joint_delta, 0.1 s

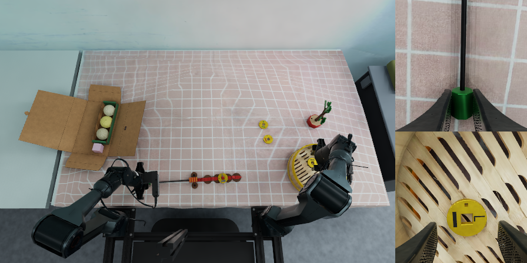R joints -42 98 -59 0 53 55, 227 -506 58, -1 -5 -100, -100 10 0, 55. L joints -22 74 -22 -21 36 81, 146 192 22, 1 -21 -98, -100 -7 0, 19. Camera 6 -21 1016, 35 0 -94, 0 -100 0

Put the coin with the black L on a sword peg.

R502519523500456492501 L500500500500500500486
